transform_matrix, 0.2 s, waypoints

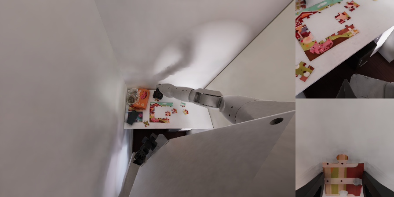R 489 -368 12, 2 1 -100, -83 -56 -2, 45. L 200 -66 181, 20 -75 -63, -97 -25 -1, 0. Base. Head -38 65. Camera 183 7 983, 34 -27 -90, -62 -79 0
right matrix: 0.555 -0.831 0.021 0.489 -0.832 -0.555 0.009 -0.368 0.004 -0.022 -1.000 0.012; gripper: 0.045
left matrix: 0.151 -0.969 0.197 0.200 -0.608 -0.248 -0.754 -0.066 0.779 -0.006 -0.627 0.181; gripper: 0.000
base: 0.000 0.000 0.000
head: -0.668 1.132

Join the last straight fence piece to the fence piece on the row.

right matrix: 0.555 -0.831 0.020 0.489 -0.832 -0.555 0.009 -0.368 0.004 -0.022 -1.000 0.012; gripper: 0.037
left matrix: 0.150 -0.969 0.198 0.201 -0.608 -0.248 -0.754 -0.066 0.780 -0.007 -0.626 0.182
head: -0.668 1.130
